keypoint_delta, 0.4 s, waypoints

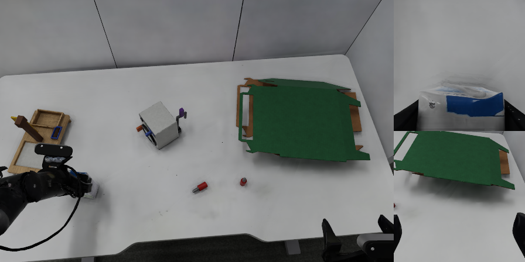R 300 612 107, 0 50 87, 100 -8 5, 100. L -311 756 244, 9 92 38, 98 -1 -19, 60. Camera 845, 0 89 45, 100 0 0

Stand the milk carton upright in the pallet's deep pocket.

R500500500 L498465500460499512540497496
